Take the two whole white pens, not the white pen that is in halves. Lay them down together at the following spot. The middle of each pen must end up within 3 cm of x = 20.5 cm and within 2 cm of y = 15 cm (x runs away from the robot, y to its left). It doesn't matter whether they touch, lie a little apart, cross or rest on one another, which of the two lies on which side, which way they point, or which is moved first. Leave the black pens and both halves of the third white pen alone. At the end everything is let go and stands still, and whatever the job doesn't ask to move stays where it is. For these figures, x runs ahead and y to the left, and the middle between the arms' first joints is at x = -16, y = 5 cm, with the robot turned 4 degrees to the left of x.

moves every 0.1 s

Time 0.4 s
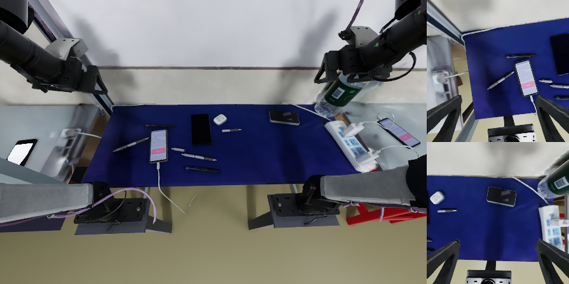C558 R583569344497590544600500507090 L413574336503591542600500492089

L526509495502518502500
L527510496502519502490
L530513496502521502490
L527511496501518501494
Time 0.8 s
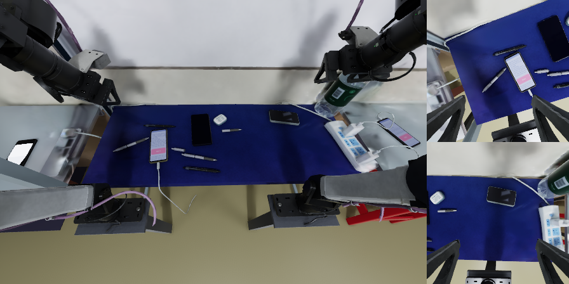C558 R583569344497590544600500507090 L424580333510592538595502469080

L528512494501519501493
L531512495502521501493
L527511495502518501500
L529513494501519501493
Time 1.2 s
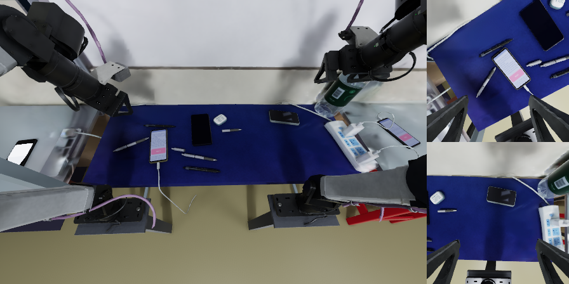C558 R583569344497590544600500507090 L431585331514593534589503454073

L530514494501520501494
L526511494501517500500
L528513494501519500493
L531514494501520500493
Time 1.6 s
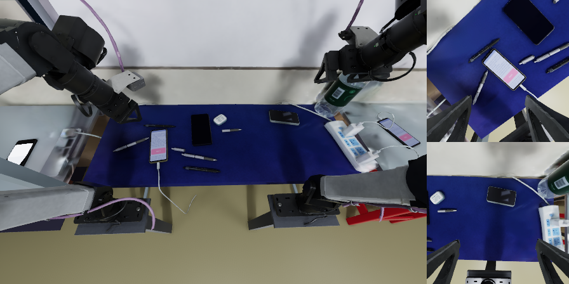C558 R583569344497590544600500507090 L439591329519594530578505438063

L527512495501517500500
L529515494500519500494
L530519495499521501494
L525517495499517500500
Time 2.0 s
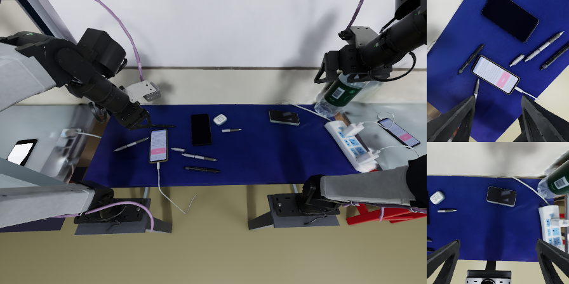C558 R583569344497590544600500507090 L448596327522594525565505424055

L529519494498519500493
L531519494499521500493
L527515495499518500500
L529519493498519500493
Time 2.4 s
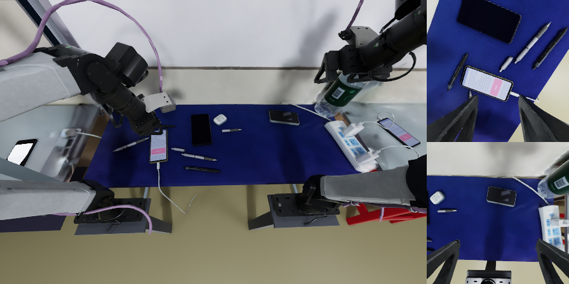C558 R583569344497590544600500507090 L456602326524595519550505414047

L530521493498521500494
L526517493498517500500
L528521491498519500493
L530521492498521500493
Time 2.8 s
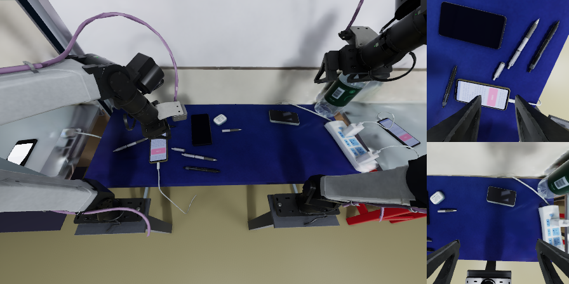C558 R583569344497590544600500507090 L463608324525596514534504406038

L525518492498518500500
L527522492497520500500
L528523491498521500500
L524519491498518500500
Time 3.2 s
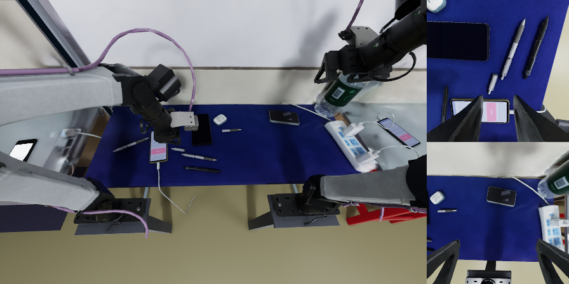C558 R583569344497590544600500507090 L471615322525597507516503401036

L524520491497518500500
L521518492497517500500
L522520491497518500500
L518513493498514499500
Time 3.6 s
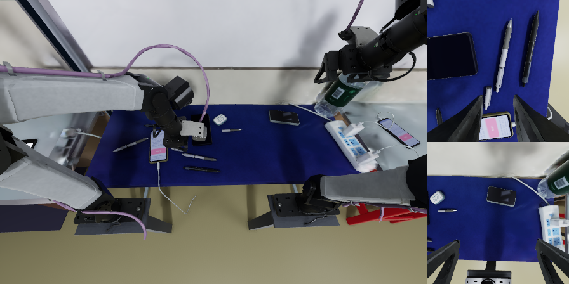C558 R583569344497590544600500507090 L476622320523597501500501400036

L515509495499511498500
L514507497499508497500
L513509495498508498500
L512510494497507499500
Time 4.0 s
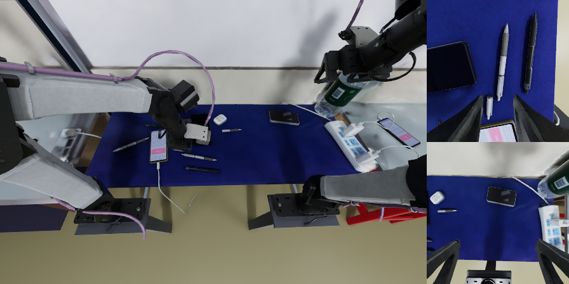C558 R583569344497590544600500507090 L479625321523597500494501400036

L510509494497506499500
L510508494497506499500
L510507494497505499500
L510507493497506499500
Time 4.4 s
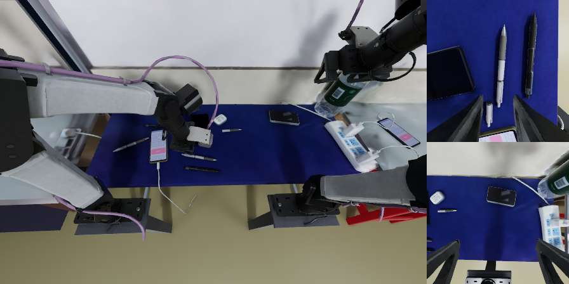C558 R583569344497590544600500507090 L481627320523597498490501401036

L508504494497505499500
L507502495498504498500
L505500496498503498500
L505500495498502498500
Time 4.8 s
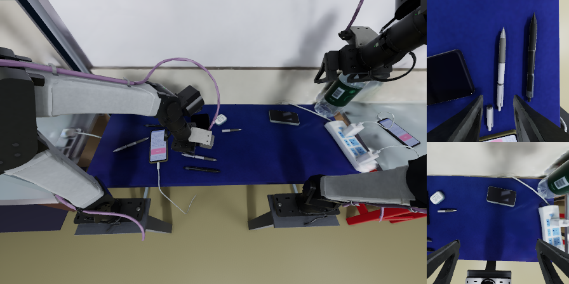C558 R583569344497590544600500507090 L482628320523597498488501401036

L504500494497502499500
L503500494497502499500
L503500494497502499500
L501500496
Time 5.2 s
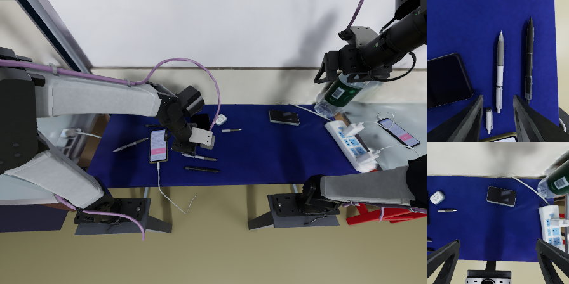C558 R583569344497590544600500507090 L483628320524597497487500401036

L500500497
hold
hold
hold
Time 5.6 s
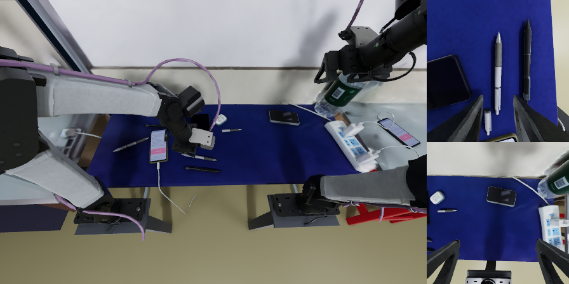C558 R583569344497590544600500507090 L483628319525597496486499401036

hold
hold
hold
L503509501500502500500
L504518501500503500500
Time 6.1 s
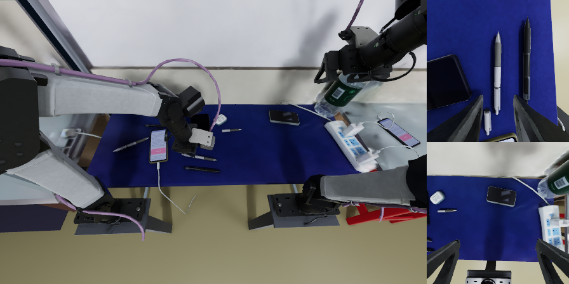C558 R583569344497590544600500507090 L483629319524597495486498401036

L504518501500503500500
L503518501
L501516500
L500518498
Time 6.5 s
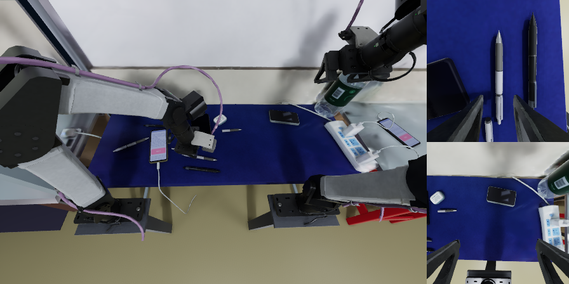C558 R583569344497590544600500507090 L484634319524597494484498401036

L499516497
L499514498
L499512498
L498513498
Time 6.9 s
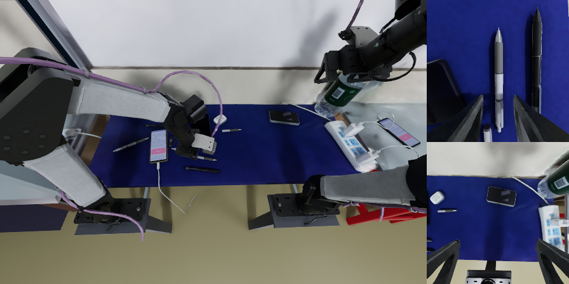C558 R583569344497590544600500507090 L484637319524597494483498401036

L498512498
L498512498
L498511498
L497509497
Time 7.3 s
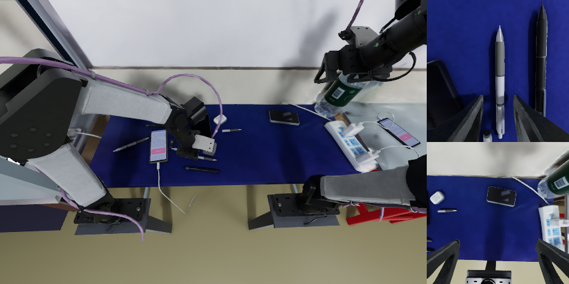C558 R583569344497590544600500507090 L484639319524597495483499401036

L497508497
L497506497
L497506497
L497506496
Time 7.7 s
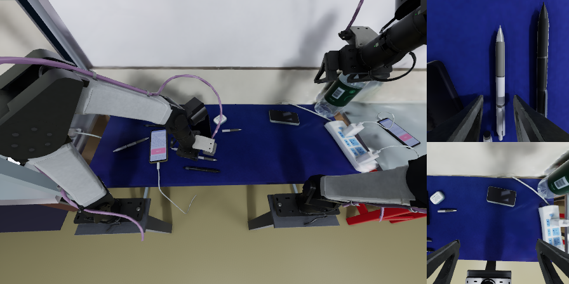C558 R583569344497590544600500507090 L485639320525597495483499401036

L496506496
L497505497
L499502498
L500501500
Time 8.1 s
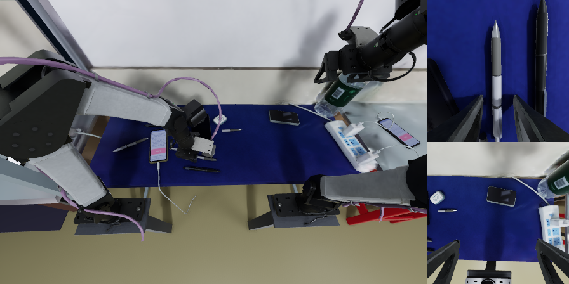C558 R583569344497590544600500507090 L484640319524597494483498401036

hold
hold
hold
hold
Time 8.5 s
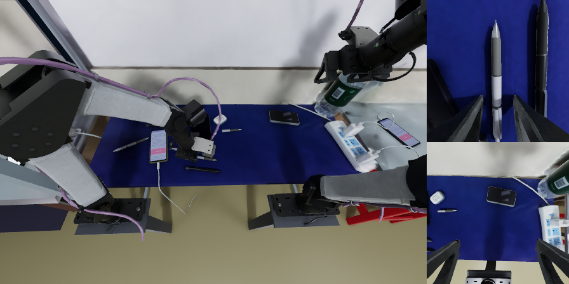C558 R583569344497590544600500507090 L484641319524597494483498401036

L500499500500500500477
L500499500500500500477
L500499500500500500488
hold
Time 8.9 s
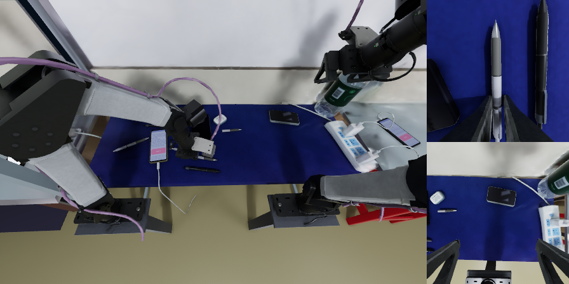C558 R583569344497590544600500507090 L484641319524597494483498401014

hold
hold
L500499500500500500486
L500499500500500500486
L500499500500500500490
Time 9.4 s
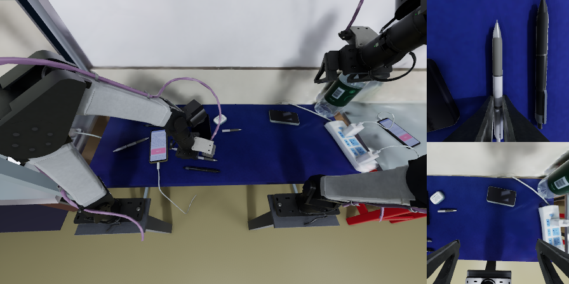C558 R583569344497590544600500507090 L484641319524597494483498401010

L500499501501500500490
L501495501501500500490
L501490501
L501481501
L501472502
L501462507502497499490
L501456513502495499490
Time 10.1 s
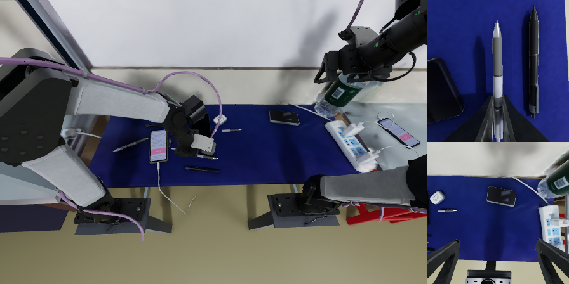C558 R583569344497590544600500507090 L484635319524597494483498401010

L498462516501487499490
L495471516500480500490
L490479517500473501490
L490482520500470501490
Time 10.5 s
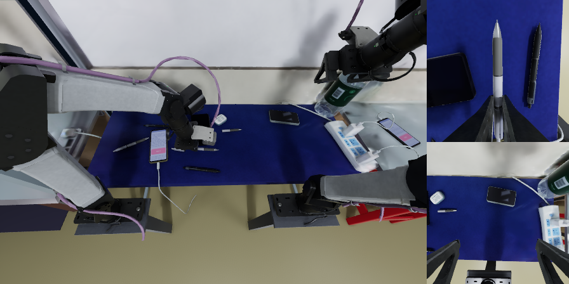C558 R583569344497590544600500507090 L484628322525597496498497400010

L492481524502469501490
L494480528503468500490
L494481529504467500490
L493482530504467500490
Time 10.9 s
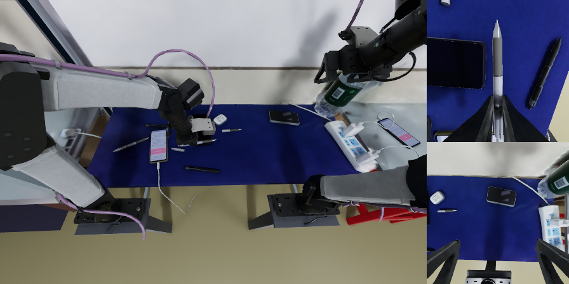C558 R583569344497590544600500507090 L482626327523597502525496403010

L492484530504467500490
L492485531504467500490
L492487531504467500490
L492488531504466500490
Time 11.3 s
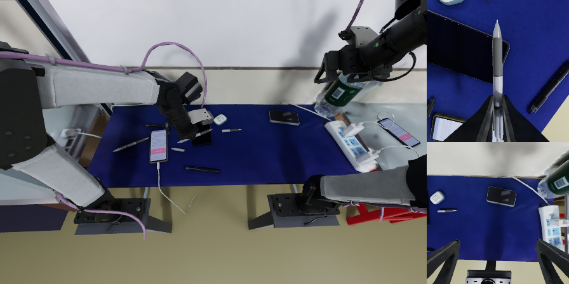C558 R583569344497590544600500507090 L481623332521597509551497414010

L491491531503466501490
L491494531503466501490
L490497531502466502490
L489498530502467502490
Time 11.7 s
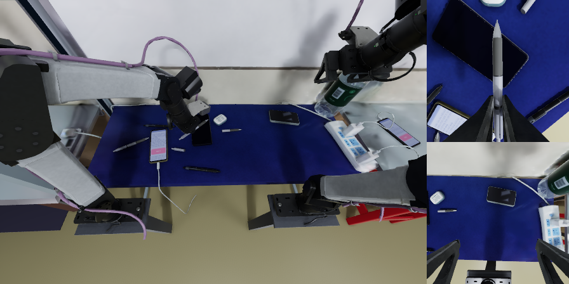C558 R583569344497590544600500507090 L480622339518597515573497431010

L489498531502467502490
L489498531503467502490
L488499530503466502490
L487500529503466502490
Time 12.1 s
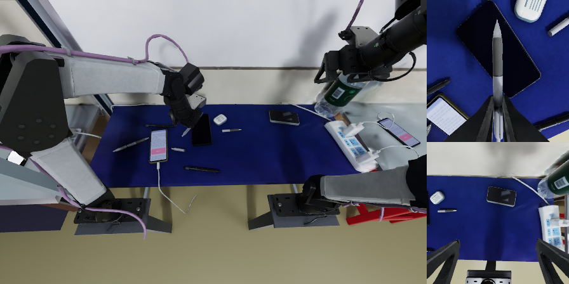C558 R583569344497590544600500507090 L478623345512597519589498454010

L487501529502466502490
L486501530502466502490
L486502530503466502490
L486503528503466503490
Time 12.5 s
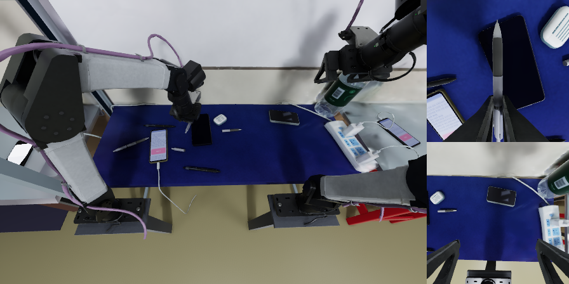C558 R583569344497590544600500507090 L477624352506598521598498481010

L485505528503468503490
L485506528503470503490
L485505524503477503490
L486506520503484503490
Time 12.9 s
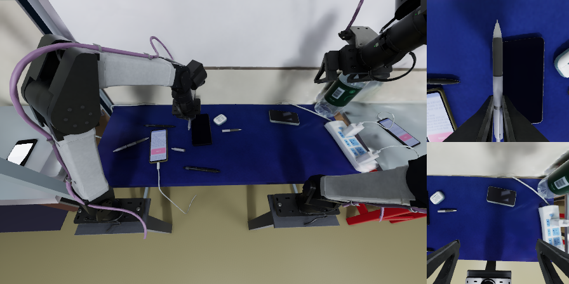C558 R583569344497590544600500507090 L475627357501598522600498504010

L488507517503490503490
L489507516503493503490
L491507517503494503490
L492506518504495503490
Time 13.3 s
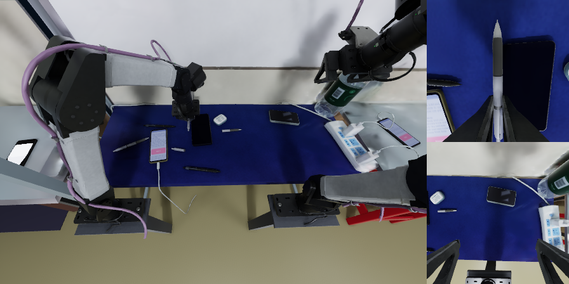C558 R583569344497590544600500507090 L474630358499598520600499507010

L492505518505495502490
L492505518505496502490
L492504517505496502490
L492504514504496503490
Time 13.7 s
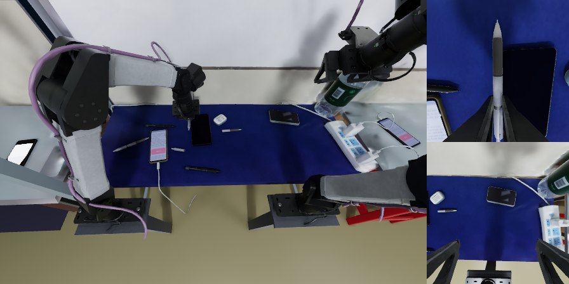C558 R583569344497590544600500507090 L474631360500598521600499508010

L492503512503496503490
L492502511503497503490
L492501512503497503490
L492500512503497503490
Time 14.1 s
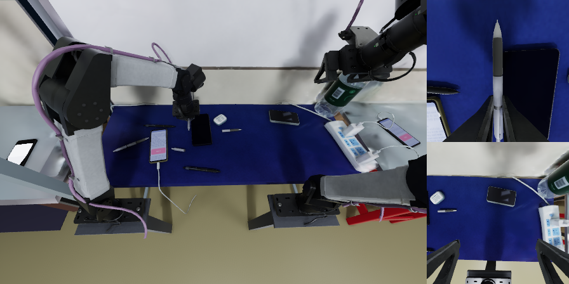C558 R583569344497590544600500507090 L473632361499598521600499509010

L493499511503497503490
L496498507503498502490
L499498504
hold
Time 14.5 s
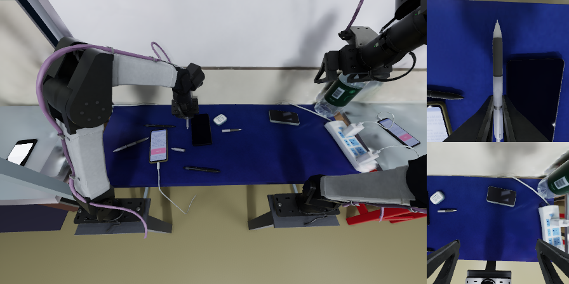C558 R583569344497590544600500507090 L472632363496597524599502511010

hold
hold
hold
L501504501
L500509503
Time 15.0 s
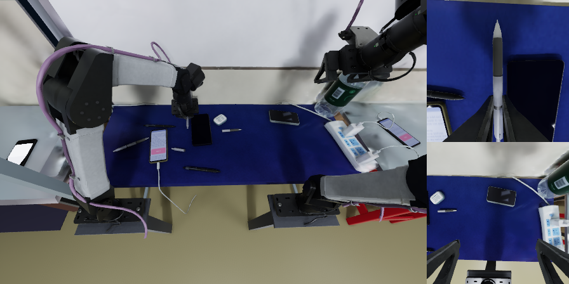C558 R583569344497590544600500507090 L472632363496597524599501511010

L500514503
L499517502
L498515500
L497514498
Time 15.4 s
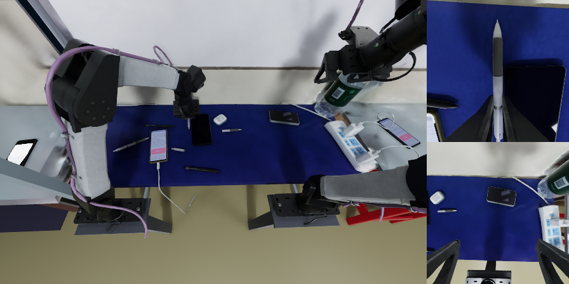C558 R583569344497590544600500507090 L472635365497597525599500512010

L496515496
L496516495
L495517494
L495516494
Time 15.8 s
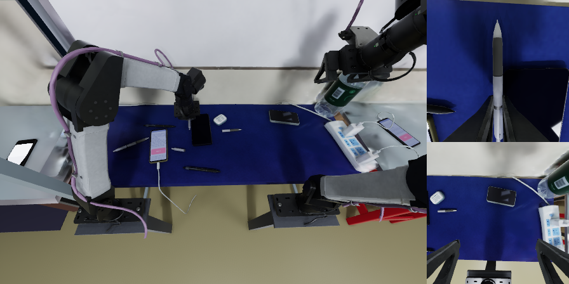C558 R583569344497590544600500507090 L473637365497597526599500512010

L495513494
L495511494
L495509494
L495509493
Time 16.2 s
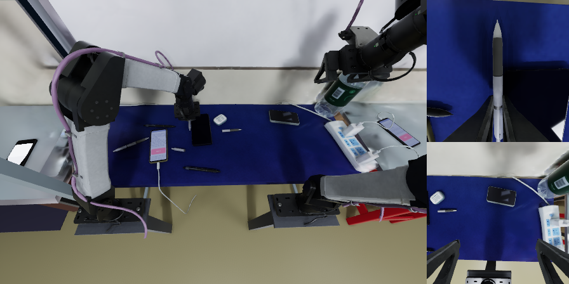C558 R583569344497590544600500507090 L473638366497596526599500512010

L495509493497500501490
L495509493497500501490
L495507494
L497505495
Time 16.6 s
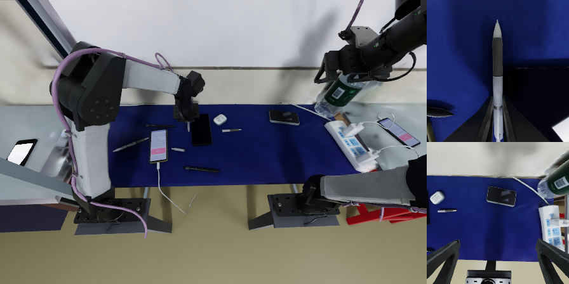C558 R583569344497590544600500507090 L471640364496597525599501512010

L499502497
hold
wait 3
L501499500500501500514
L501499500500501500509
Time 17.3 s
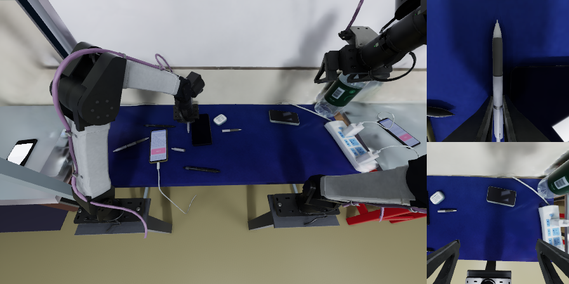C558 R583569344497590544600500507090 L471640364496597524599501512011

L501499500500501500508
hold
hold
hold
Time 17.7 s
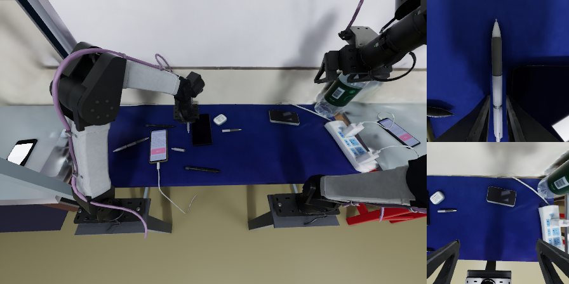C558 R583569344497590544600500507090 L471640364496597524599501512019

hold
L500499500500500500508
L500499500500500500508
L500499500500500500509
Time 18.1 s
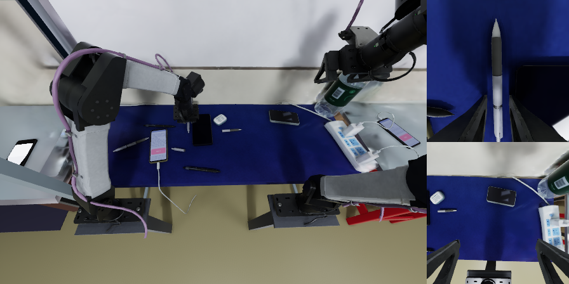C558 R583569344497590544600500507090 L471640364496597524599501511027

L500499500500500500505
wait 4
L501496500
L501493501
L501486501
